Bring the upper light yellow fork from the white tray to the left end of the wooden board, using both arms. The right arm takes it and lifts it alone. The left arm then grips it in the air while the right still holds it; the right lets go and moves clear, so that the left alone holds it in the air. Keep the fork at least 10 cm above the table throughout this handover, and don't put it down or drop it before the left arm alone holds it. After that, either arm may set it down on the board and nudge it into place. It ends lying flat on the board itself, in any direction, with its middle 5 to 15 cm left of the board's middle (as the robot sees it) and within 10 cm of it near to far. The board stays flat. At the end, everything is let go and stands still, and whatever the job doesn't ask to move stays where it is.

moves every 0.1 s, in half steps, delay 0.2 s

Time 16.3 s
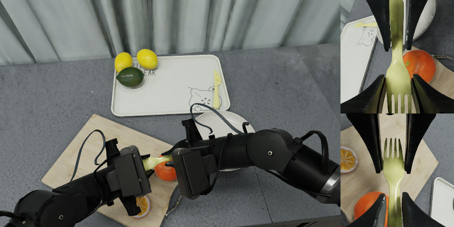C554 R497622311425563522474442577012 L491625306554558561527557422024

L500500500500500500477
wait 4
R500498500500502500529
R500498500500502500529
R512488497502500500522
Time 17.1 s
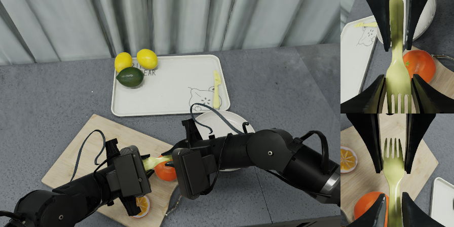C554 R497622311425563522474442577017 L491625306554558561527557422024

R525480494502500500505
R553462487
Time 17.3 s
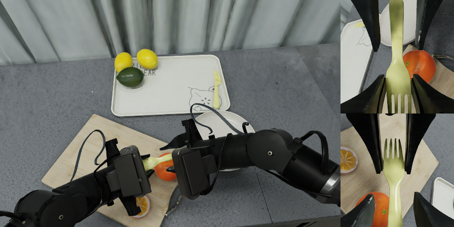C554 R496622311425563522475442577039 L491625306554558561527557422024

R578448483
R596448482
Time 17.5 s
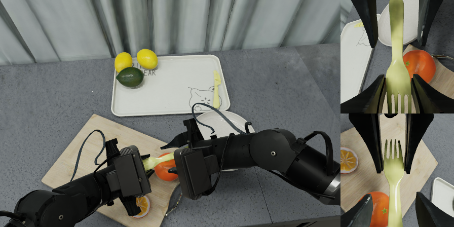C554 R499620310425562522475442577039 L491625306554558561527557422024

R604454483
R587468488
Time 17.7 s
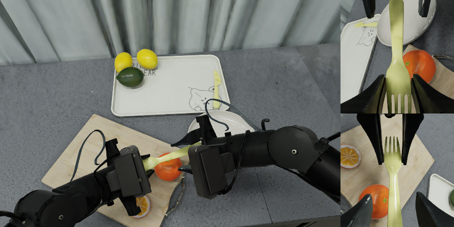C554 R506614309425562523476441577039 L491625306554558561527557422024

R565480490
R535490493
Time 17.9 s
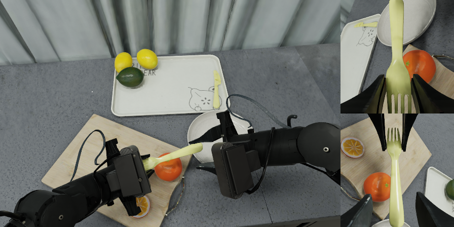C554 R515611308426562524475440577039 L491625306554558561527557422024

R514498495
R502500496
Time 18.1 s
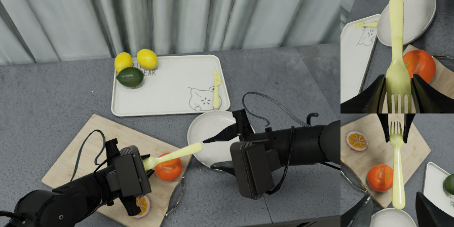C554 R519610307426562524475440576039 L491625306554558561527557422024

hold
hold
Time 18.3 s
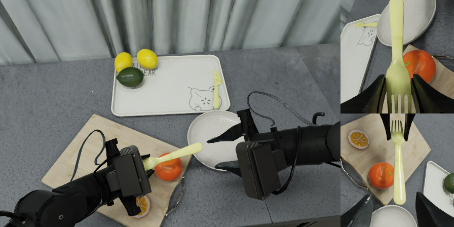C554 R519609307426562524475440576039 L491625306554558561527557422024

hold
hold
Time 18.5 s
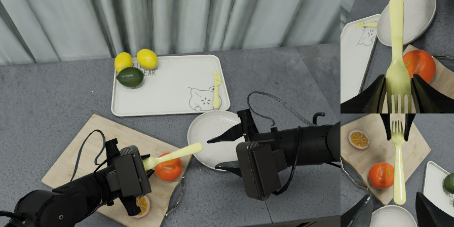C554 R520609307426562524475440576039 L491625306554558561527557422024

hold
R500504502
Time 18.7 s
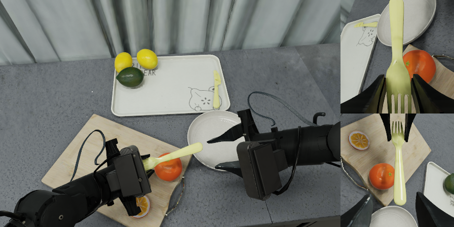C554 R519609307425562524475441577039 L491625306554558561527557422024

R500504502
R500504502
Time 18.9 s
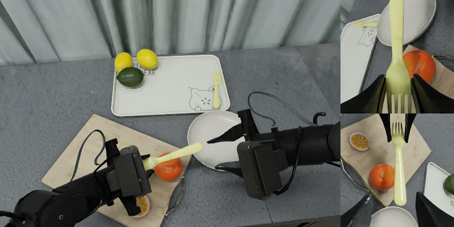C554 R519609307425562523475441577039 L491625306554558561527557422024

R498504502
R498504500
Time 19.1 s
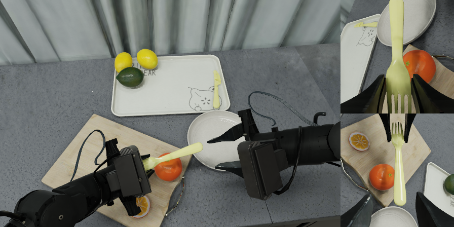C554 R519609307425562523475441577039 L491625306554558561527557422024

R500504500
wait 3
L483502509494490495490
L467502515489480491490
L444508523481466484490
L429512526476458480490
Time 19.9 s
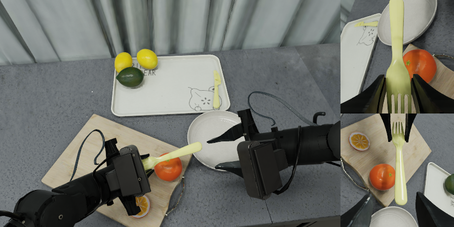C554 R519609307425562523475441577039 L490625307553558562529556423024

L415520527470450473490
L410528524468444471490
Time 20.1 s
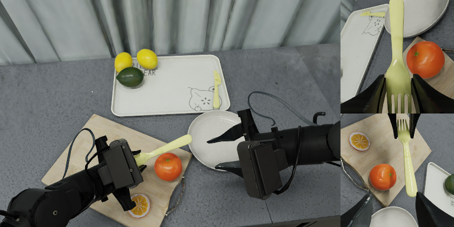C554 R519609307425562523475441577039 L485625310548559565538552424024

L408538516469442467490
L407544512471442465490
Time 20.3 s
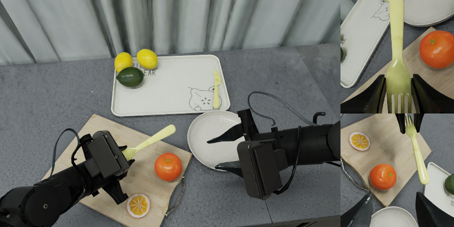C554 R520609307425562523475441577039 L476627314541561568557542429024

L409554506473442465490
L411560504475442464490
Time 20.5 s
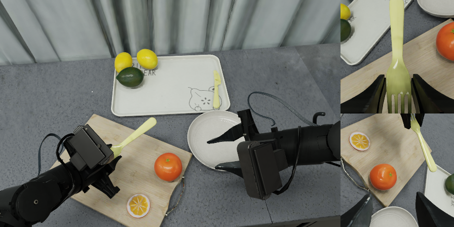C554 R520609307425562523475441577039 L467630316534563570571531437024

L420566499477444466490
L426570499481446468490
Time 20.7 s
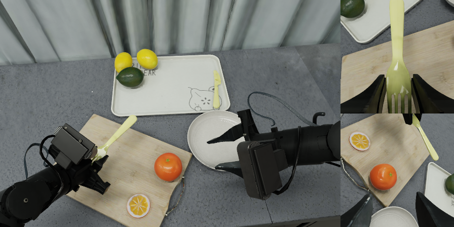C554 R520609307425562523475441577039 L460633317527565571583521449024

L440576497482454472490
L450580494484460477490
